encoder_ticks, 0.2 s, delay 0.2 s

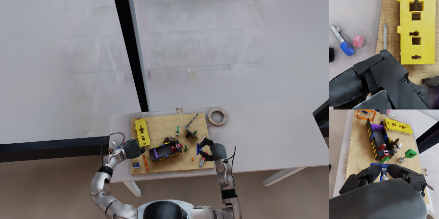R joints -1 -42 -2 -10 -3 6 7, 308 -182 149, 30 75 -59, 90 -2 44, 13, tips -11 67 124, -10 88 122, -47 34 57. L joints -45 52 -51 28 76 -32 30, 349 153 56, 24 7 -97, 18 -98 -3, 11, tips 22 69 118, 27 87 123, 51 33 44. Camera -41 -21 1173, 49 0 -87, -3 -100 -2
2040,1567,2025,1937,2011,2119,2128,13,-11,67,124,-10,88,122,-47,34,57,1539,2637,1470,2369,2918,1683,2390,11,22,69,118,27,87,123,51,33,44

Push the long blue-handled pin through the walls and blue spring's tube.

2040,1567,2025,1937,2011,2119,2128,0,-11,67,124,-11,89,123,-47,34,57,1540,2643,1477,2351,2905,1683,2378,0,22,69,118,27,87,123,51,33,44
